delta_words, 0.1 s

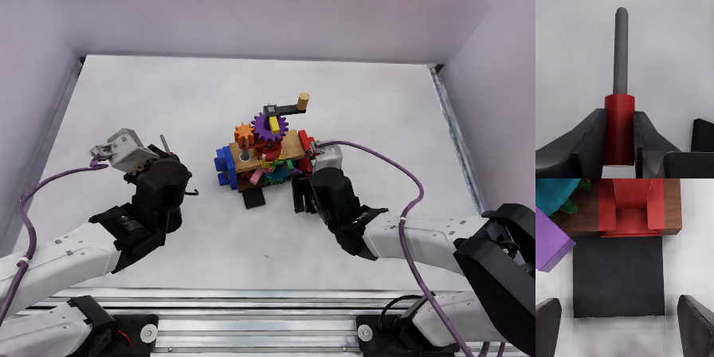R 124 675 321, -20 57 80, 97 -2 26, 63. L -193 565 333, -30 28 91, 80 -45 40, 15. Camera 704, 3 89 46, 100 -3 0

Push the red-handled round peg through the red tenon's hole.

R right 7 up 3 near 27 tipnear 2 ccw 2 tipright 1 open 1 L right 11 down 2 near 47 ccw 1 tipright 2 close 15
